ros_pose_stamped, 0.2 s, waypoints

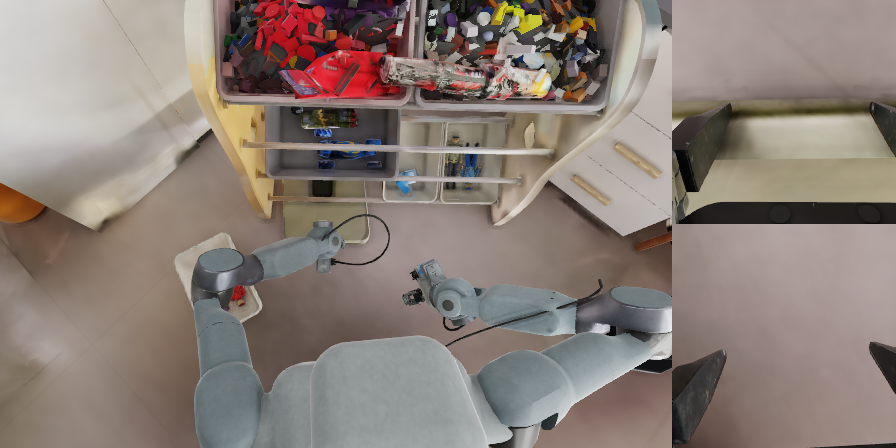R 263 -217 181, 22 6 -97, 33 -94 1, 92. L 465 54 19, 22 -2 -98, 8 100 0, 87. Camera 102 48 1452, 29 -3 -96, -9 -100 0
right_pose: {position: {x: 0.2631, y: -0.2170, z: 0.1808}, orientation: {x: -0.979, y: -0.168, z: -0.113, w: 0.013}}
right_gripper: {position: 0.0924}
left_pose: {position: {x: 0.4649, y: 0.0543, z: 0.0187}, orientation: {x: 0.042, y: 0.993, z: -0.005, w: 0.109}}
left_gripper: {position: 0.0873}

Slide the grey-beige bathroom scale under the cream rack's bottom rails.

right_pose: {position: {x: 0.2630, y: -0.2173, z: 0.1806}, orientation: {x: -0.979, y: -0.167, z: -0.114, w: 0.012}}
right_gripper: {position: 0.0922}
left_pose: {position: {x: 0.4836, y: 0.0560, z: 0.0285}, orientation: {x: 0.039, y: 0.992, z: -0.005, w: 0.118}}
left_gripper: {position: 0.0872}
